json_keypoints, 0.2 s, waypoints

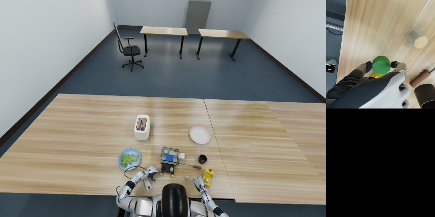R 183 -225 41, 12 -17 -98, 92 40 5, 33, tips 8 75 135, 8 123 135, -5 80 89, -20 82 88, -33 86 82. L 223 97 17, -30 -37 -88, 77 -63 1, 70, tips -11 59 136, -15 147 129, 7 81 87, 20 83 85, 34 87 79. Camera -50 65 1147, 68 1 -74, 6 -100 3
{"right": {"points": [168.1, -204.2, 158.5, 158.4, -235.2, 39.9, 207.5, -214.1, 42.4], "thumb": [7.7, 75.0, 135.2], "index": [8.4, 122.7, 135.3], "middle": [-5.3, 79.5, 89.2], "ring": [-19.7, 81.9, 87.6], "little": [-33.4, 85.6, 81.9]}, "left": {"points": [258.7, 141.8, 122.0, 258.0, 68.3, 17.0, 188.2, 125.5, 16.2], "thumb": [-11.0, 58.7, 136.0], "index": [-14.6, 146.7, 129.0], "middle": [6.8, 81.0, 87.0], "ring": [20.2, 82.7, 84.8], "little": [34.1, 87.2, 78.7]}}

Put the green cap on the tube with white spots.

{"right": {"points": [169.8, -205.1, 162.9, 171.4, -230.6, 44.7, 199.5, -218.9, 46.5], "ring": [-19.7, 81.9, 87.7]}, "left": {"points": [258.7, 141.8, 122.0, 258.6, 67.6, 17.0, 187.4, 126.0, 16.2], "thumb": [-10.8, 59.3, 136.0], "index": [-14.3, 145.9, 129.3]}}
